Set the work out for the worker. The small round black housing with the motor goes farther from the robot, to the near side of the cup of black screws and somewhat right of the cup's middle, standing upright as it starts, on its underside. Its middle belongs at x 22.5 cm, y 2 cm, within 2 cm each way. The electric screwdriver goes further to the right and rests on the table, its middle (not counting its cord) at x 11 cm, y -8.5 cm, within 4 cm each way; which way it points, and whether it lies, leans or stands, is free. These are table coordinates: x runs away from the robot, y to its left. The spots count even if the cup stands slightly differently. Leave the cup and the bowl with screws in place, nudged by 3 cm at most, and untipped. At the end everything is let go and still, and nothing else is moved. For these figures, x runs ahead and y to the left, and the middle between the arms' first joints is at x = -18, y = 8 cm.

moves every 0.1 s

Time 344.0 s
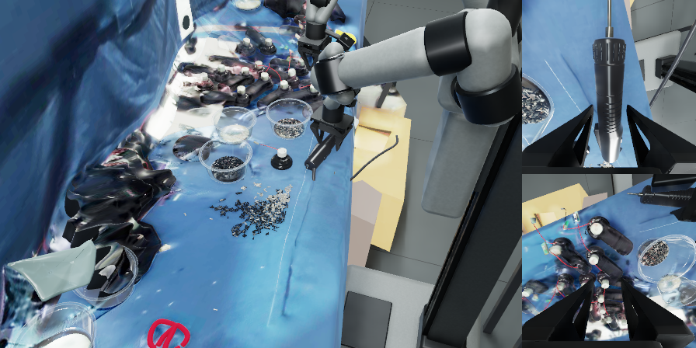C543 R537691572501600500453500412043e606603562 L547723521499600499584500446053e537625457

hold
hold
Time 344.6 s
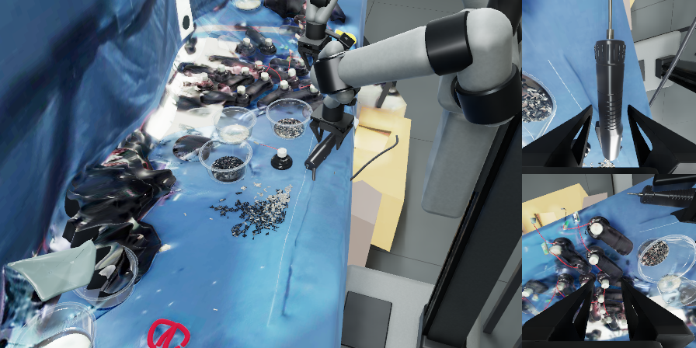C543 R537691572501600500453500412043e606603562 L547722521499600499584500446054e536624457

L500461500
L499455498
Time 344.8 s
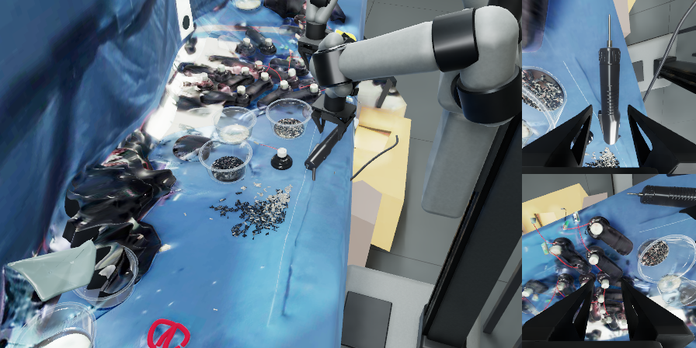C543 R537691572501600500453500412043e606603562 L547712522500600500584501446054e535619455

L498460497
L498469496
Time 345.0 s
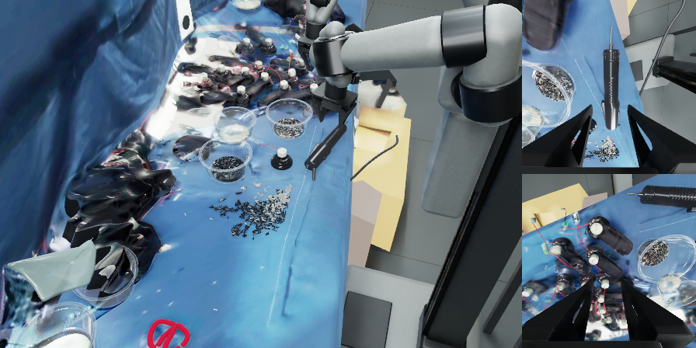C543 R537691572501600500453500412043e606603562 L547704523499600501584501446054e535613455

L499485494
L499495496
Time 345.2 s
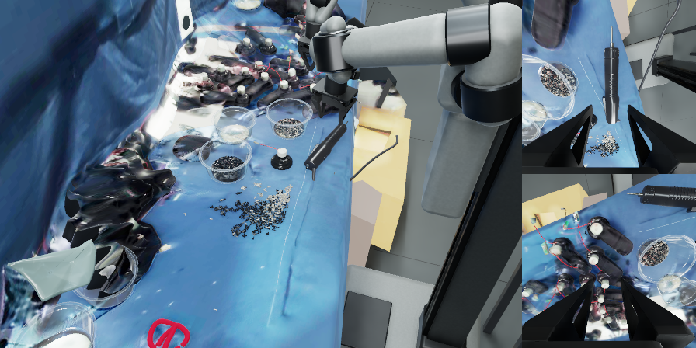C543 R537691572501600500453500412043e606603562 L547702522498600500584502446054e534611454

L500500496
L501500496
L501501497
L502501497
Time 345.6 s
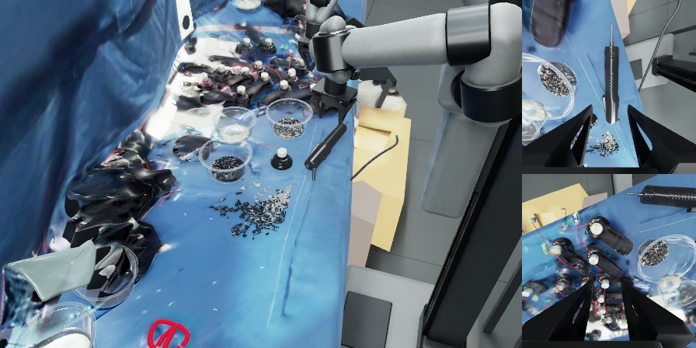C543 R537691572501600500453500412043e606603562 L546702522499600500584501446054e534611454

L502500497
L501500498
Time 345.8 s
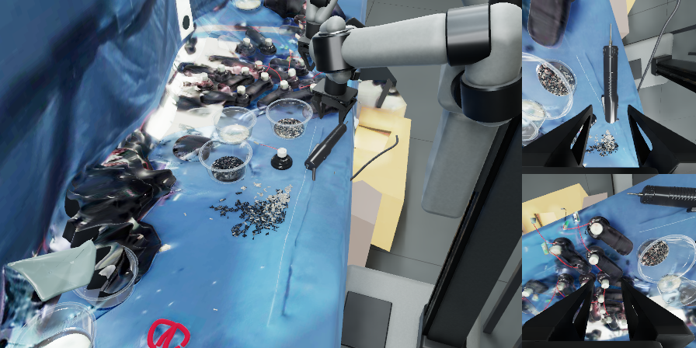C543 R537691572501600500453500412043e606603562 L547702521499600499584501446054e534611454

hold
hold
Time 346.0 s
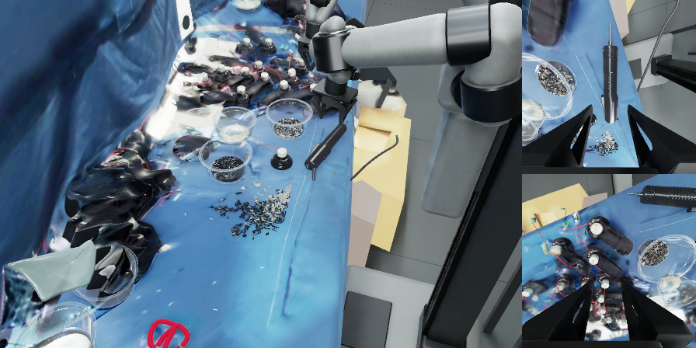C543 R537691572501600500453500412043e606603562 L547702521499600499584500446054e534611454

hold
hold
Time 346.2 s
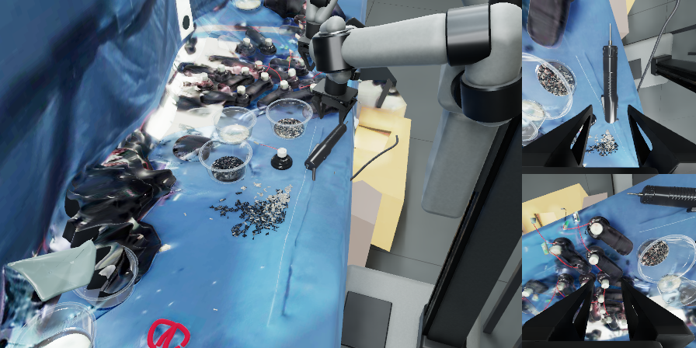C543 R537691572501600500453500412043e606603562 L547702521499600499584500446054e534611454

hold
hold
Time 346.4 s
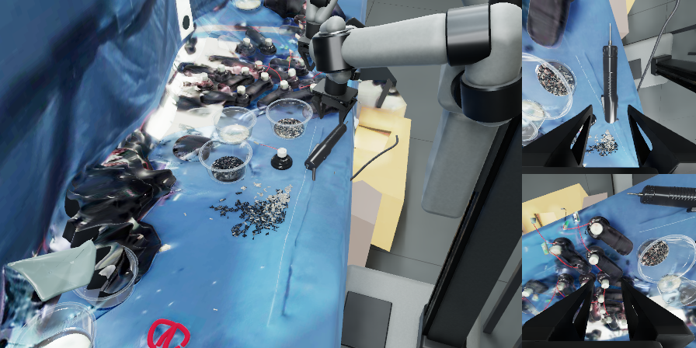C543 R537691572501600500453500412043e606603562 L547702521499600499584500446054e534611454

hold
hold
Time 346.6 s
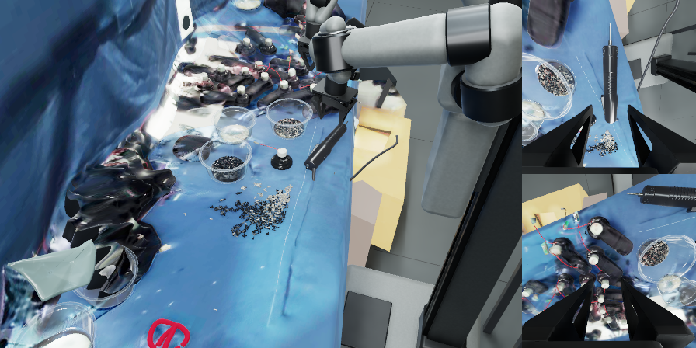C543 R537691572501600500453500412043e606603562 L547702521499600499584500446054e534611454

hold
hold
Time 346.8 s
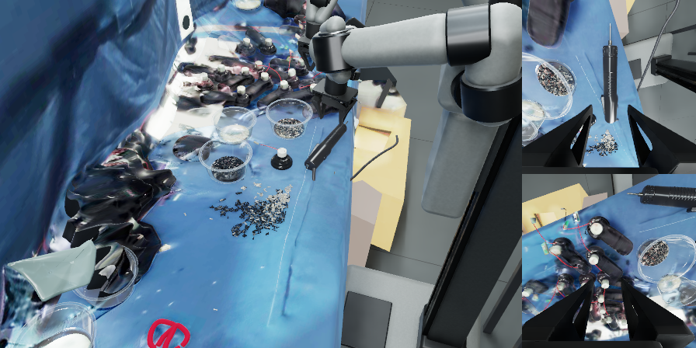C543 R537691572501600500453500412043e606603562 L547702521499600499584500446054e534611454

hold
hold
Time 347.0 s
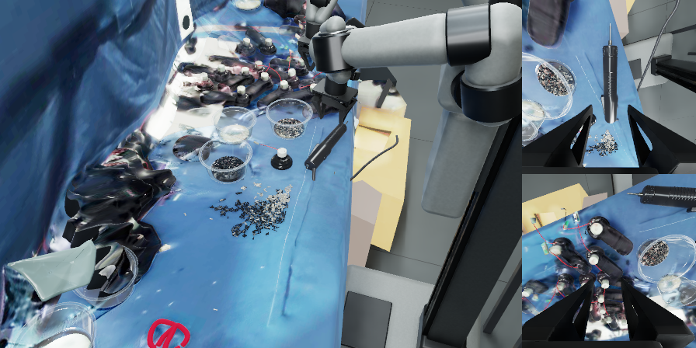C543 R537691572501600500453500412043e606603562 L547702521499600499584500446054e534611454

done
